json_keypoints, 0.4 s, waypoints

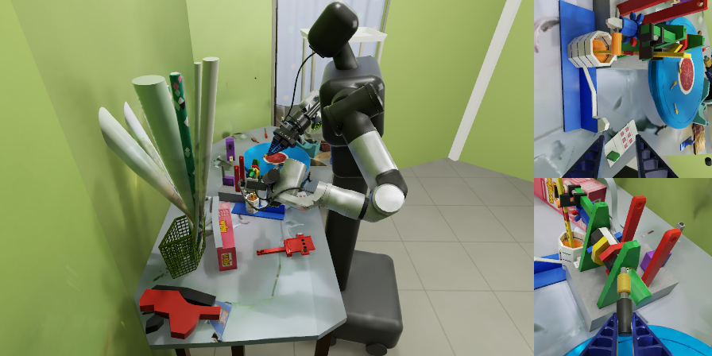R 291 -89 173, 54 72 -43, 84 -48 25, 13. L 230 202 186, 35 -69 -63, 0 -68 74, 27. Camera 58 1124 886, 17 -81 -57, -98 -20 0
{"right": {"points": [226.4, -175.7, 225.2, 277.5, -81.3, 169.0, 304.9, -97.1, 177.1]}, "left": {"points": [187.4, 284.6, 262.6, 229.8, 186.2, 203.8, 229.6, 218.2, 169.0]}}

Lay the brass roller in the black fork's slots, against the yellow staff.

{"right": {"points": [201.5, -138.0, 237.4, 246.6, -38.0, 187.8, 264.2, -44.6, 194.6]}, "left": {"points": [187.3, 284.7, 262.5, 229.8, 186.0, 203.9, 229.6, 218.4, 168.8]}}
